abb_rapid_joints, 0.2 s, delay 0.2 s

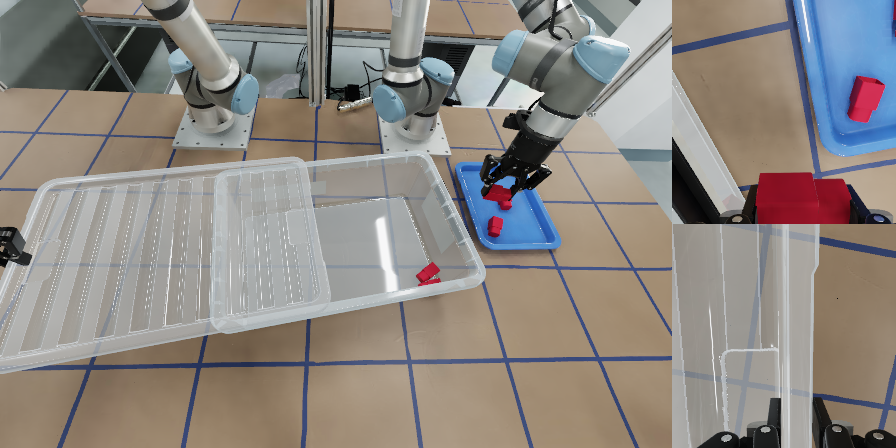R joints 62 -70 87 -108 -89 -38, 614 -553 205, 0 0 -100, 18 -98 0, 24. L joints -55 -78 -128 -56 81 225, 430 455 191, 20 -5 -98, 20 98 -1, 56. Camera 816 15 707, -49 6 -87, 2 100 6
T_ROB_R: MoveAbsJ [61.5,-69.7,86.8,-107.9,-89.1,-38.3], vmax, fine, tool0;
T_ROB_R: g_MoveTo 23.5;
T_ROB_L: MoveAbsJ [-55.3,-77.7,-127.8,-56.0,81.1,224.7], vmax, fine, tool0;
T_ROB_L: g_MoveTo 56.2;

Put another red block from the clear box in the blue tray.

T_ROB_R: g_MoveTo 0.2;
T_ROB_L: MoveAbsJ [-36.8,-86.9,-137.7,-41.4,78.3,250.4], vmax, fine, tool0;
T_ROB_L: g_MoveTo 16.0;
